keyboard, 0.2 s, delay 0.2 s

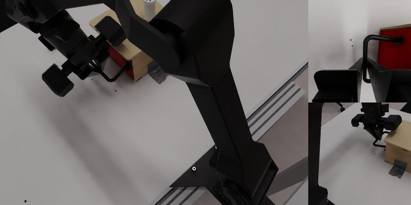R -131 505 356, 17 97 20, 72 -26 65, 6. Camera 556, -1 88 47, 100 1 0

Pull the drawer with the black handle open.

> a15 s13 x6
